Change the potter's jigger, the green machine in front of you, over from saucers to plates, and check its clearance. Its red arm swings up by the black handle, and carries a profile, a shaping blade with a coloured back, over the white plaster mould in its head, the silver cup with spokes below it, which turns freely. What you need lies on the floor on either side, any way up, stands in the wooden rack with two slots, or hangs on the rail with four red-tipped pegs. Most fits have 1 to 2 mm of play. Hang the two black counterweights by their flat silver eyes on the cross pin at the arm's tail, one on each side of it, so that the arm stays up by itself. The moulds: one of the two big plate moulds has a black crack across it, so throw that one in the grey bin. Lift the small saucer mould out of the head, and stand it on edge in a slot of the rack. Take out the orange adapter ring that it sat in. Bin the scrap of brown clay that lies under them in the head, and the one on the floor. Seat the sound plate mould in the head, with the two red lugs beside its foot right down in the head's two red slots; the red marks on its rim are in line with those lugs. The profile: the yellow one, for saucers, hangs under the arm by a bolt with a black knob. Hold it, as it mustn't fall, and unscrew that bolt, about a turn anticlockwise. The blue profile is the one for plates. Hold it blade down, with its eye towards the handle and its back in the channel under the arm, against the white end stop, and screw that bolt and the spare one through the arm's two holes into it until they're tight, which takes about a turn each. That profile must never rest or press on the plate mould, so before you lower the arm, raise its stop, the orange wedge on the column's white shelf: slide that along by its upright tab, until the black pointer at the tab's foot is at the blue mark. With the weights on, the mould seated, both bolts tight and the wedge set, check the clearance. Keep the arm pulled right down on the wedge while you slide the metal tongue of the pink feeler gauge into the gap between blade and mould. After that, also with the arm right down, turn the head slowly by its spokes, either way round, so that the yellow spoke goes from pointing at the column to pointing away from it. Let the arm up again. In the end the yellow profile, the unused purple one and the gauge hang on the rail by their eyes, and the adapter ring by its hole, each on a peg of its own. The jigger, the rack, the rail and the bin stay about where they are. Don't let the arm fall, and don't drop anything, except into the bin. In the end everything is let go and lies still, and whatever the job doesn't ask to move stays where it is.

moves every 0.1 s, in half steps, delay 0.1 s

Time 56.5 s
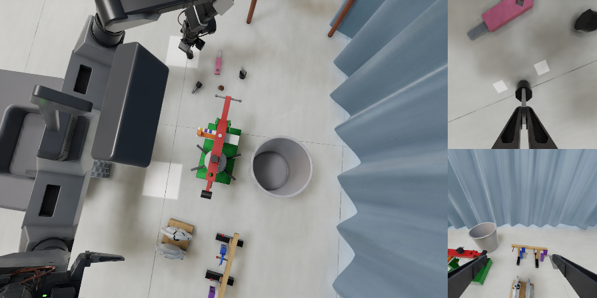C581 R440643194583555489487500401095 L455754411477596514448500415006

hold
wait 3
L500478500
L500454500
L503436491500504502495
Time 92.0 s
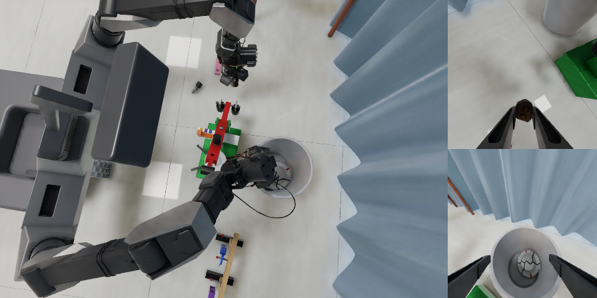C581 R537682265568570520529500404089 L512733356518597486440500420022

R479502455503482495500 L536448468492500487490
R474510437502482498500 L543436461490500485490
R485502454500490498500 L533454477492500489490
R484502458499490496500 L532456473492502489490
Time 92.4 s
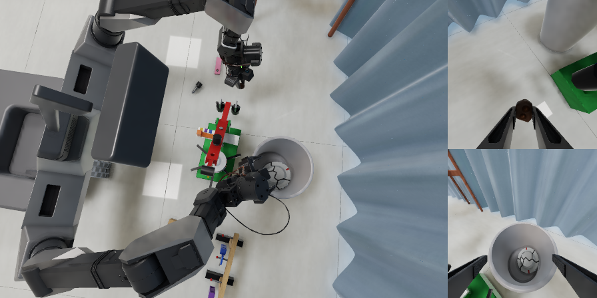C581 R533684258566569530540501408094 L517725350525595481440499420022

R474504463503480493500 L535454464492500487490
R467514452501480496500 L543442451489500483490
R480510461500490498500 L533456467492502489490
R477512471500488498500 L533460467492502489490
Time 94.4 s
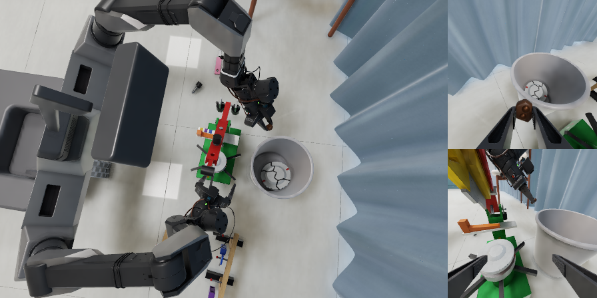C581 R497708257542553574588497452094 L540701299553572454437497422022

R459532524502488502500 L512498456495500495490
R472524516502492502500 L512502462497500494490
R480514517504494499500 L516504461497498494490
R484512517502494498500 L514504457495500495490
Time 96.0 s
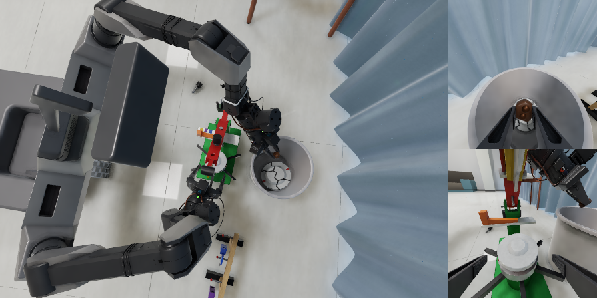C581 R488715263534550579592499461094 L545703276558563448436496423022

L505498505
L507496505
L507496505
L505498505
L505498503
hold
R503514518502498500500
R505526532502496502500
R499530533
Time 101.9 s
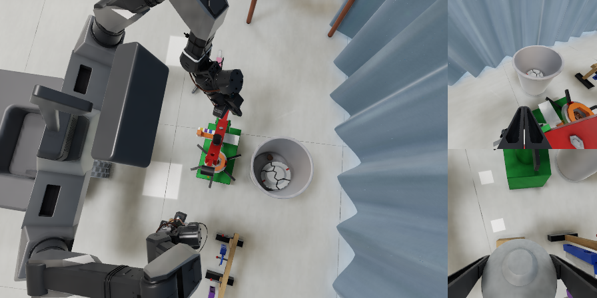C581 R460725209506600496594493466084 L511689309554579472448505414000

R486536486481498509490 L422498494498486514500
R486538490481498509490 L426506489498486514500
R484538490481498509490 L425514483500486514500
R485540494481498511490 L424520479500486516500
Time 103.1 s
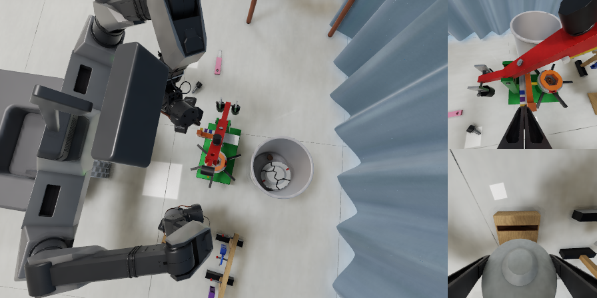C581 R451743200487589456595499470084 L476697302539591489474499403000

R496516503496498503490 L472514488501496506500
R499518504 L478512491501496506500
R501518504500500500490 L481510493501496506500
R501518504 L483508494
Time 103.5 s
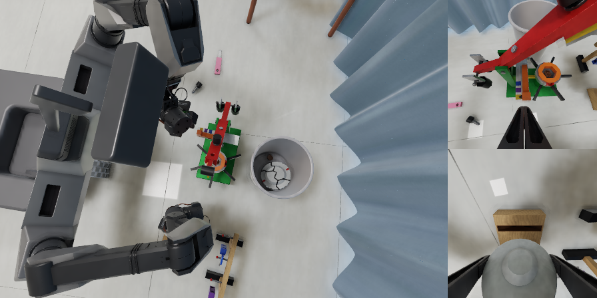C581 R450746200486587452596500471084 L471699300536593491476500403000

R500518502 L483508494503498504500
R500518502 L483510494
R502516502502500502490 L485508492501498504500
R504512501 L487506496
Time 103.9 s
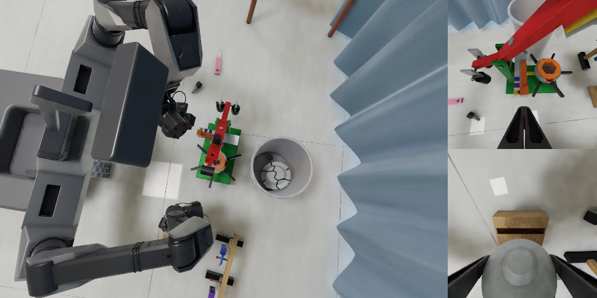C581 R450748200486586452596500471084 L468701299534594493477501403000

R504508501 L491504495
R502506502 L495502497
R502504502 L497500496
R502504502
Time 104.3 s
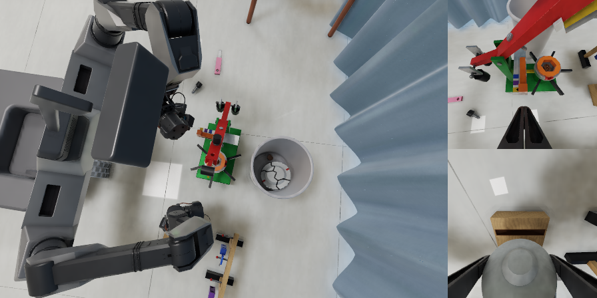C581 R450749200485586452596500471084 L467701299533594494477501403000

R502502502
hold
hold
hold
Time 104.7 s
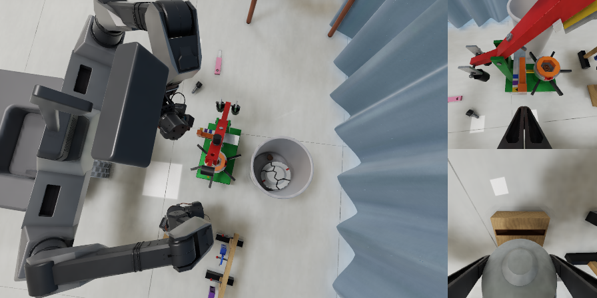C581 R450749200485586452596501471084 L467701299533594493478501402000

R501512506500498498490
R504522512
R500520510
R497514505498498500490
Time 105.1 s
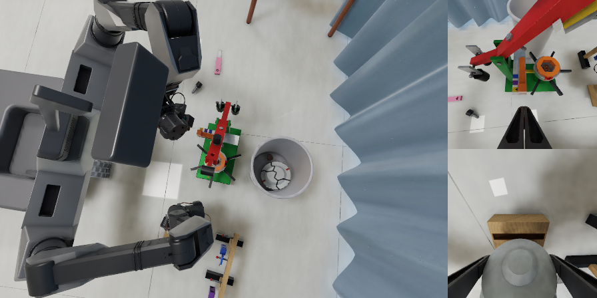C581 R451752201486587452596499471084 L467701299533594493478501402000

R496510501
R498514500
R498516502
R496518503
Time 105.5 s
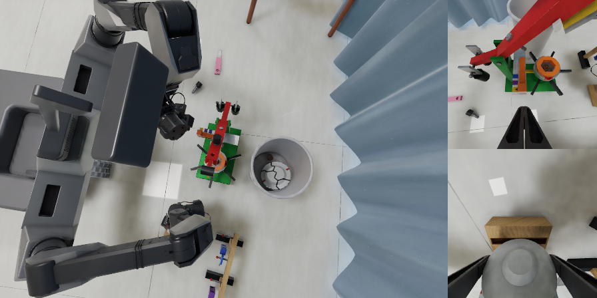C581 R451755201487586451596499472084 L467701299533594493478501402000

R496516503
R498516502
R500516502
R498512502
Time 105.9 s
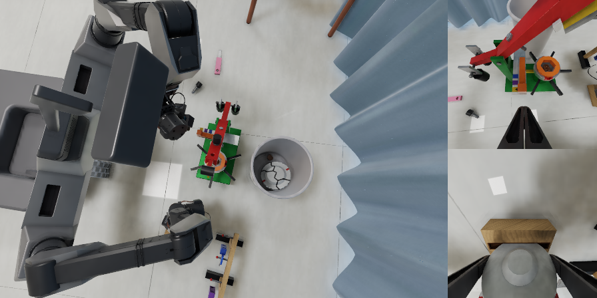C581 R451757201487586451596499472084 L467701299533594493478501402000

R498506502
hold
hold
hold
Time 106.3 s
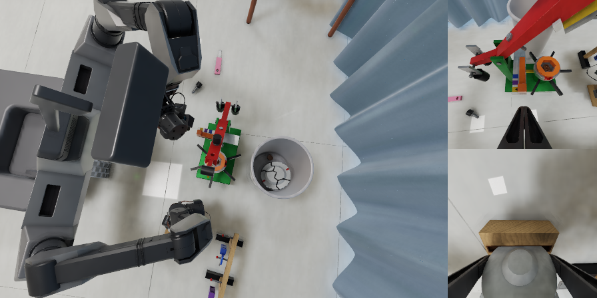C581 R450758201487586451596499472084 L467701299533594493478501402000

R500500502502502500514 L510520500
R500500502502502500511 L522540501498498498500
R500500502500500500509 L527550504
L523550505
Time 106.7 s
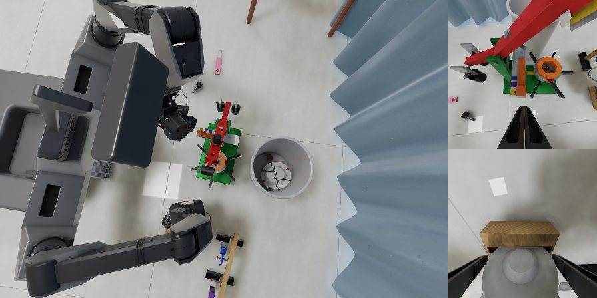C581 R450759201486586452596499472093 L470705298534594492479499402000

R504478512 L524530500
R505460519 L526512498
R511464521 L520502497
R515468520 L522498497
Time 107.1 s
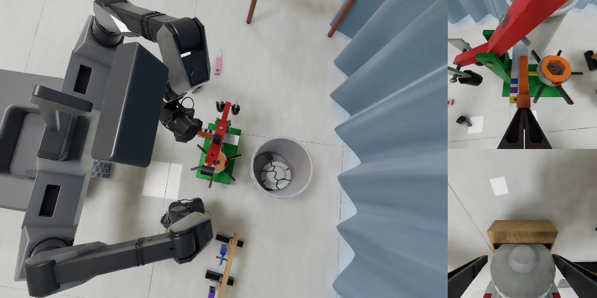C581 R450755203485586452596500472093 L473711298533594493479500402000

R509468517 L526496496
R506470515 L528494496
R505482509 L530494496
R505490503 L530494496
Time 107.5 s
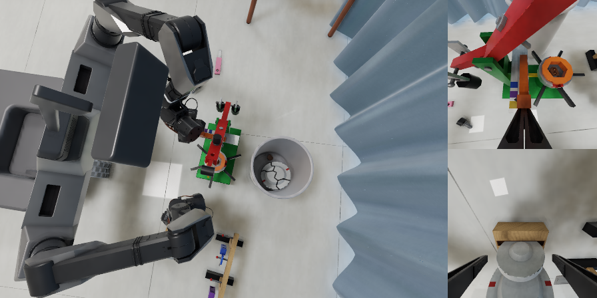C581 R452751206486587452596500472093 L475711298532594494479501402000

R500494500 L530494496
R500496500 L522494497
L522494497
L522494497
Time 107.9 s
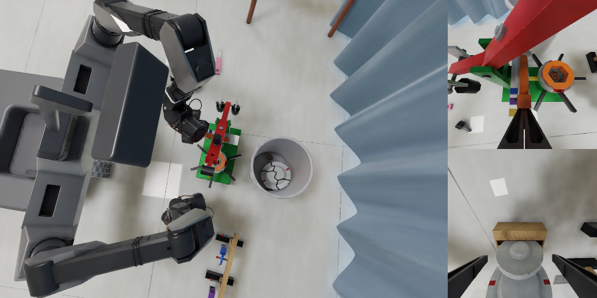C581 R452750206486587452596500472093 L478711297532594494479501402000

L526494496
L524494496
L520494497
L514494498
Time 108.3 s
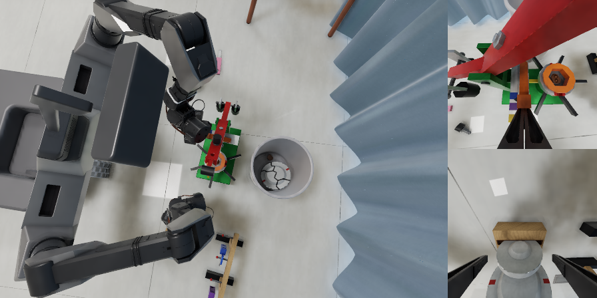C581 R452750206486586452596500472093 L480711297532594494479501402000

L512494498
L512494498
L512494498
L512494498
L510496499
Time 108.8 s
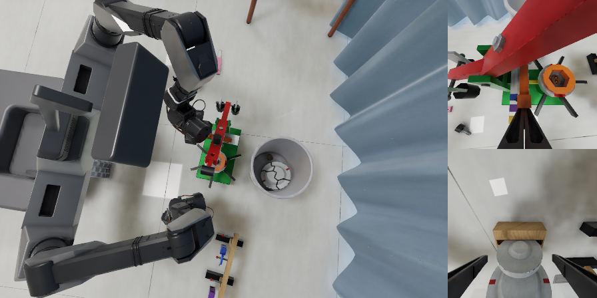C581 R452750206486586452596500472093 L481711297532594494479501402000

L506498499
L504498499
hold
hold
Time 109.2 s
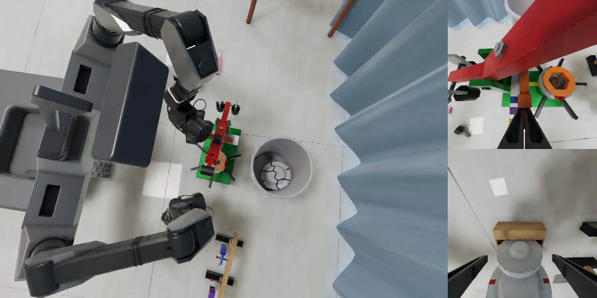C581 R452750206486586452596500472093 L482710297533594493479500402000

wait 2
R508494513510500497500 L486502502
R516488526517500495500 L472502504
R530478540529498490500 L463486508
R542470548534498487500 L453472511
R542464548534498487500 L461458526501504506500
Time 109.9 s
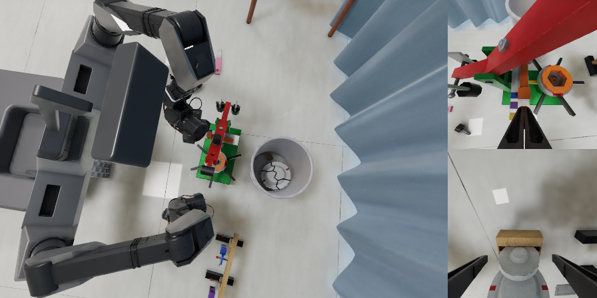C581 R454747212489593464596501472093 L479709297535594493479500402000

R546464550536498486500 L469452539499504508500
R541468542533500489500 L493464558501504510500
R535472533527500490500 L512478569504504512500
R532476527523500490500 L524488577506504513500
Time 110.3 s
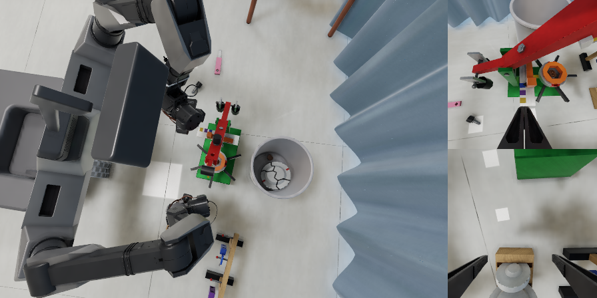C581 R461742221496599487596501473093 L476701304530595491476498403000

R529476528523500490500 L522488578506504513500
R531476532525498490500 L522486578504504514500
R529478530525498492500 L519488574504504514500
R530478528525500492500 L523486573506504511500
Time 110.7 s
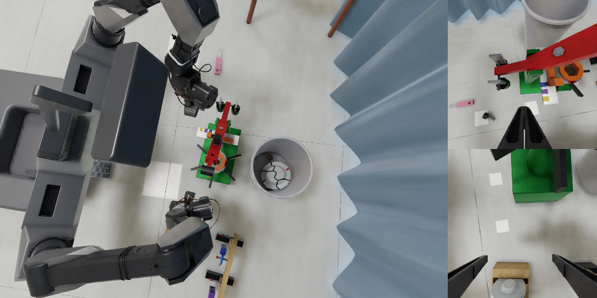C581 R466737229501600505597500474093 L481699318521598492471498404000

R530478528523500490500 L523486571506504511500
R530478528523500490500 L525486569504502512500
R533476531525500490500 L525488571504502512500
R535474533527500490500 L523488573504504512500
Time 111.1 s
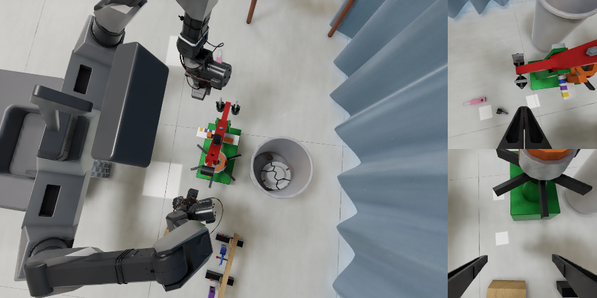C581 R471732236506597525597500474093 L486696333511599494467498406000

R532478527523500490500 L517490560503502510500
R535476531526498488500 L516492550503500510500
R541470540532498487500 L511494545503502510500
R541470542535500489500 L507496531503500506500
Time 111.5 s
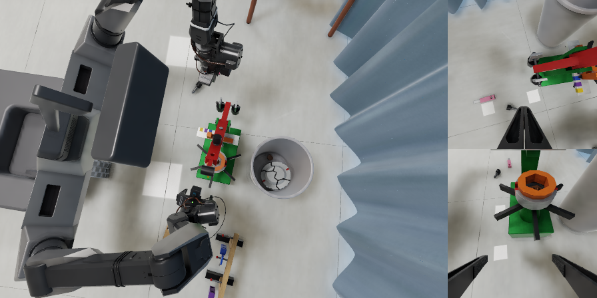C581 R475728243510591541597501476093 L490695343506600495464497407000

R543470544535502489500 L498500512
R543472542534500487500 L492502501
R538474539530500487500 L490502500
R528484524519502491500 L490502500
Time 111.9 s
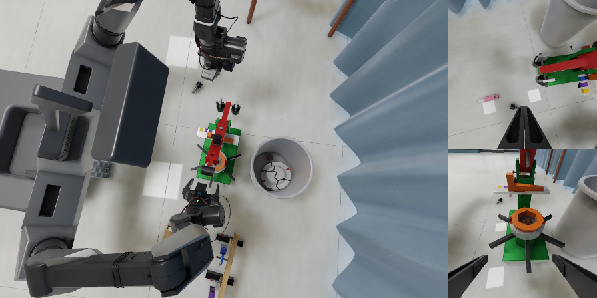C581 R483721253516576563597499477093 L492694346506600496465498406000

R519492521517500495500 L490502500
R516492524517498495500 L492502499
R517492520515500494500 L494502499
R513494516512500496500 L496502499
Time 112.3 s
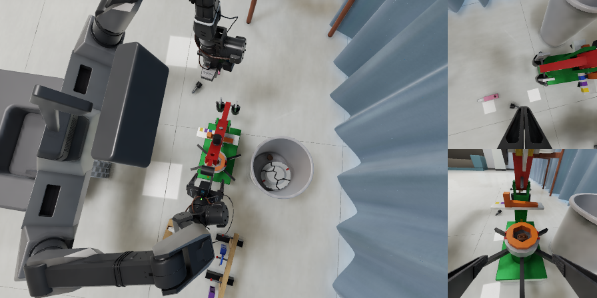C581 R486717258519567572597498477093 L491694346505600496465498406000

R510496513510500497500
R510496513510500497500
R510498513510500497500
R508498513508498497500
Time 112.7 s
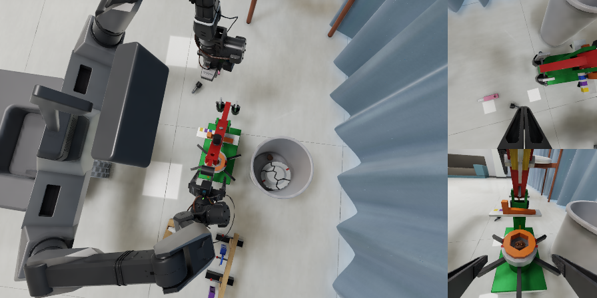C581 R488716260520562576597498476093 L491694346505600496465498406000

R508498513508498497500
R505498509506500497500
R503502506
R501502504
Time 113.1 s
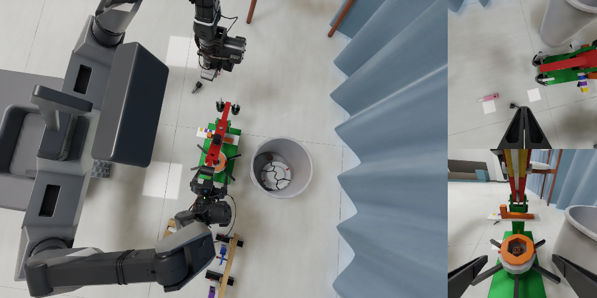C581 R490715262521559578597497476093 L491694345505600496465498406000

R498504502
R498504502
R500504502
hold
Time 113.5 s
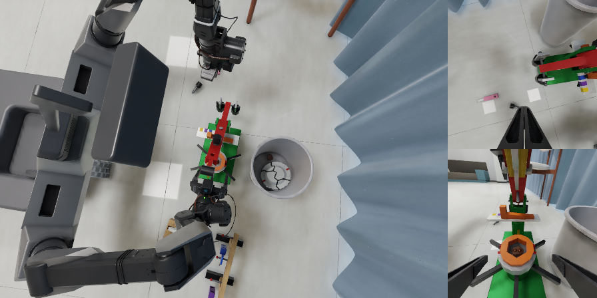C581 R490715262521558578597497476093 L491694345505600496465498407000

hold
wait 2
R500512512504500501500
R498524525507500503500
R495534531
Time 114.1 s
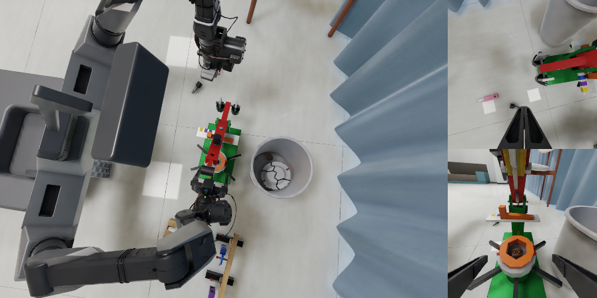C581 R490716263521557580597498476093 L491694345505600496465498407000

R493532531
R498524527
R501520520498500502500
R500516514
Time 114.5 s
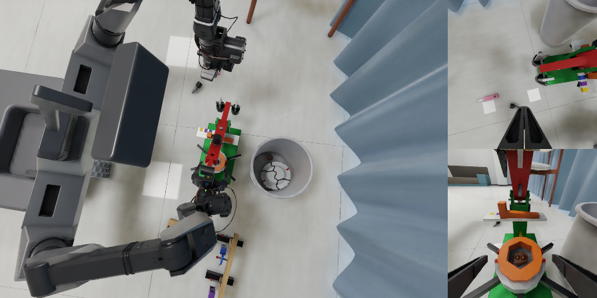C581 R490721269520555581597499476093 L491694345505600496465498407000

R500512512
R500512512
R500512512
R500510510
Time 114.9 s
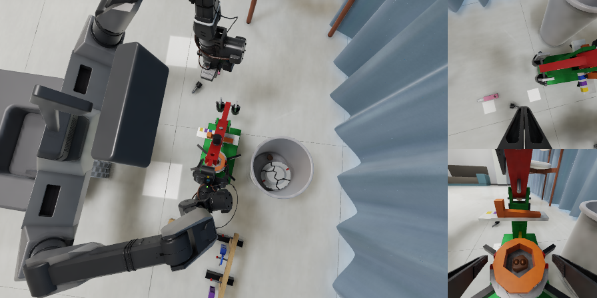C581 R491722272520556581597499476093 L491694345505600496465498407000

R499510508
R499506504500500502460
R498504500500500502460
R498504498498500500460
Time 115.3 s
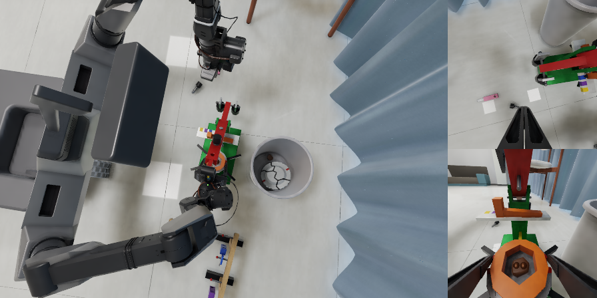C581 R491724273520555581597500476074 L491694345505600496465498407000

R500504498498500500460
R498502500500500500460
R498502498498500500460
R498502498
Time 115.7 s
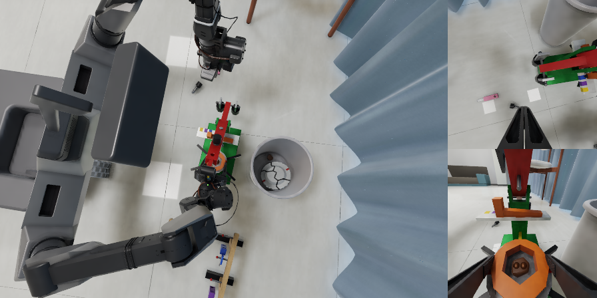C581 R491724273520555581597499476074 L491694345505600496465498407000

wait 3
R500478498 L493498497506510499539
R500456498 L487498494510518500539
R502448471497496492490 L482500487512526500527
R506448446494494485490 L481500485516530500508
R513462452496498486490 L486500486510522500500
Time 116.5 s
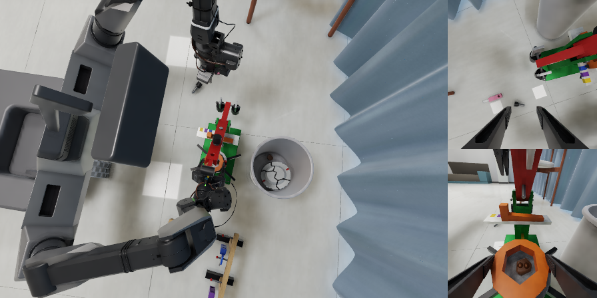C581 R489719270519558579598497479074 L488694344505600503453505412039

R514468445494498487490 L485502484506520501500
R509472436491492481490 L486502486510522500500
R511470424491492481490 L483502482510526500500
R512470419491494481490 L485502478508526501500
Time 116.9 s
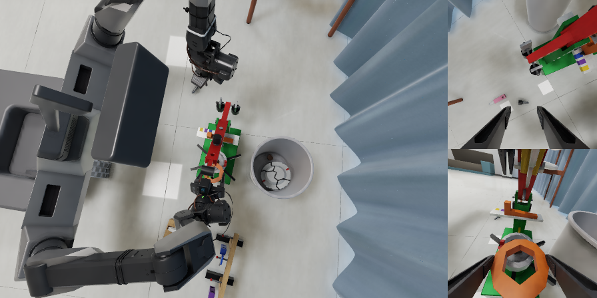C581 R489715260521561576598486484074 L485694342506599510440511421039

R510472420489494479490 L484502476508526501500
R508472420489494479490 L484504476509526503500
R508474420489494479490 L484504474509526503500
R508478420487494480490 L482506472509526503500
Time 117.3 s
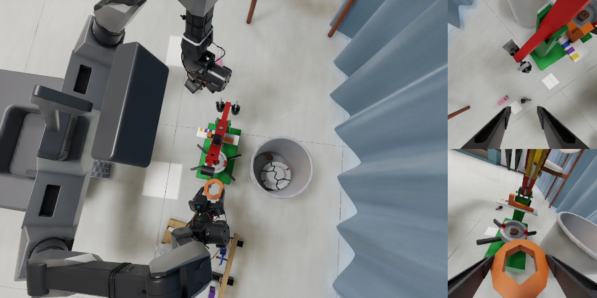C581 R490711243525565571595470494074 L481695337507598516426516435039

R504480422489494479490 L483506470507526503500
R502480423489492479490 L481508468509528505500
R502484419487492478490 L481508467509528503500
R505486426489494479490 L481508467507526503500
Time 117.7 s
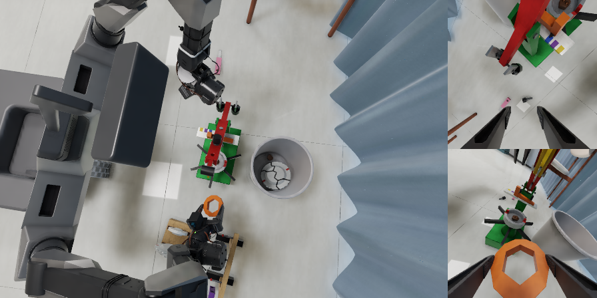C581 R489709228530568567590457504074 L478696332509598520415518451039

R501490425489494479490 L479508467507528505500
R497492424487492478490 L478510463509530505500
R498494432487496480490 L481510467507526503500
R496500432489494479490 L480512465507526503500
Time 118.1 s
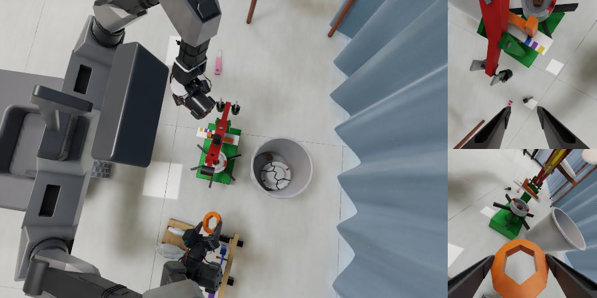C581 R488709215535570562583446514074 L474697325510597523407517468039

R491504429487490478490 L478512461509530503500
R490508435487496484490 L480512463507526503500
R487514439489496483490 L478514463507526505500
R484518434488490477490 L478514459509530505500
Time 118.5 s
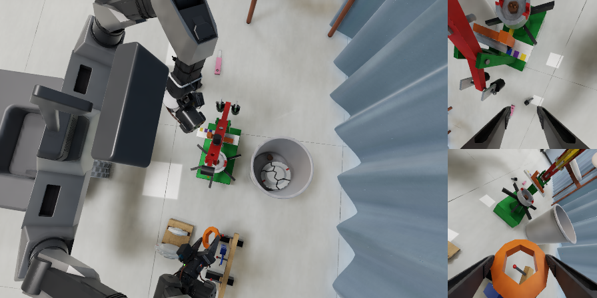C581 R487710204540570559574438524074 L470699320512596526403517484039

R483516442489494483490 L482512462507524503500
R481522442489496483490 L482514460507526503500
R483522438486490476490 L481516456508532501500
R482524446489494483490 L482516462506524501500
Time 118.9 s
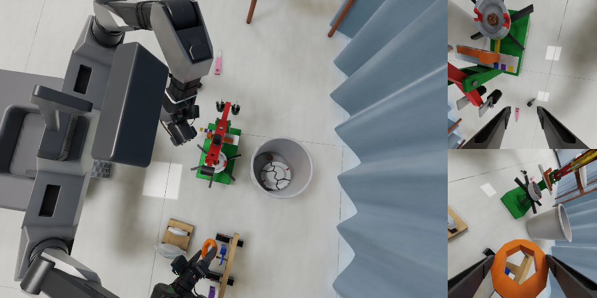C581 R484714192548569555560429537074 L466701311517594529401516506039

R480528446489496483490 L480516463509524503500
R481530440486492476490 L485518456510530500500
R482528448489494483490 L486516460506526501500
R478532449489494483490 L486518460506526501500
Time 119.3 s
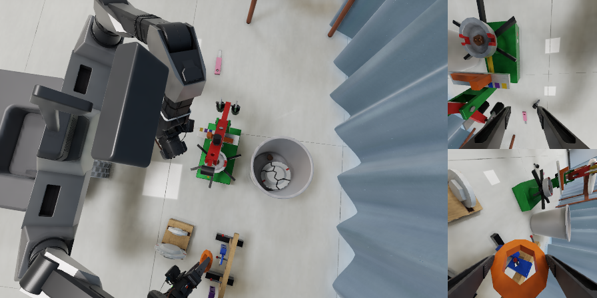C581 R481719183553567552550426545074 L463704305520593530403514522039

R479534444486490476490 L491518455510530499500
R480532450489494483490 L490518461508522499500
R475536453490496485490 L493522456508526501500
R481534452487492480490 L500524447512534498500
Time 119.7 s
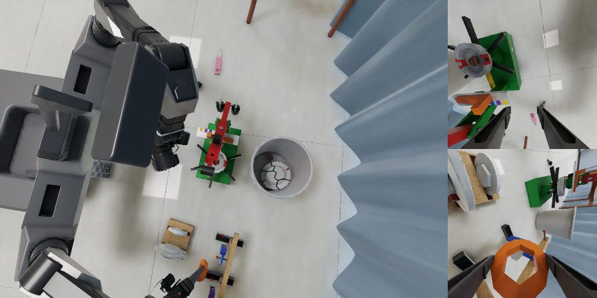C581 R478724174558564549538425554074 L462706297526591532409512540039

R500526460492494487490 L507528438512536496500
R520516475 L507530440512538498500
R525500488 L522532444514534496500
R516492496499498494490 L534532446513534494500
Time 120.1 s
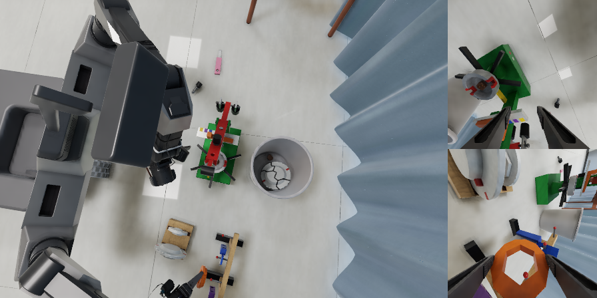C581 R478730167561563547532425558074 L464711286536588531423509563039

R508492501 L545530449513532494500
R506494501 L548526454513526494500
R504494501 L538518470509516495500
R504494501 L531516479507514495500
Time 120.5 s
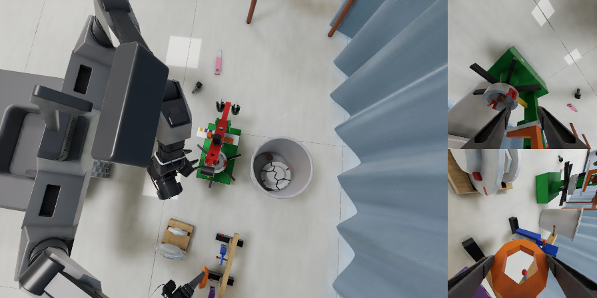C581 R479729167562563547531425559074 L472715276546584530440505580039

R504496499 L533512481508516497500
R504496499 L535510480505512495500
R502496500 L532508485505508495500
L521506491504504497500
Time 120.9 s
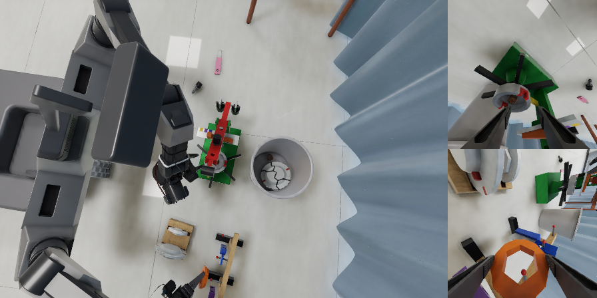C581 R479729167562562548531425559074 L478717272551581529449501586039

L517506493504504497500
L517504495504506497500
L519504495504506497500
L519502495
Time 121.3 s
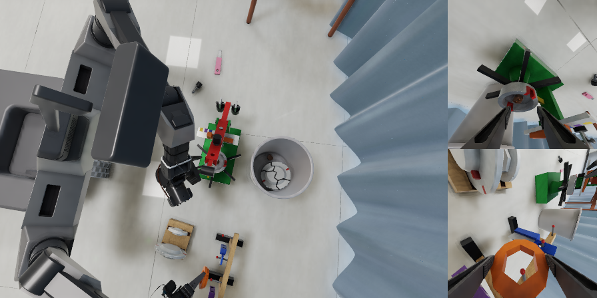C581 R479729167562562548530425559074 L480718270553580529453500588039

L519504495504504497500
L517504495
L510504499
L506502501
